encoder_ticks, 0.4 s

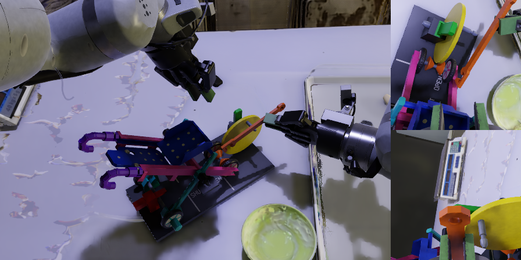R joints -39 36 46 -131 108 129 -93, 567 -41 159, 45 89 -12, 19 -23 -96, 13. L joints -2 2 -12 -122 -27 128 29, 545 103 269, 4 -38 -92, -44 -84 33, 30. Camera -8 13 846, 62 13 -78, 9 -99 -9
1607,2458,2572,558,3275,3514,986,13,2026,2072,1917,660,1740,3508,2380,30

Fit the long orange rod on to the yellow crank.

1657,2519,2564,547,3347,3529,879,0,2026,2072,1917,660,1740,3508,2380,29
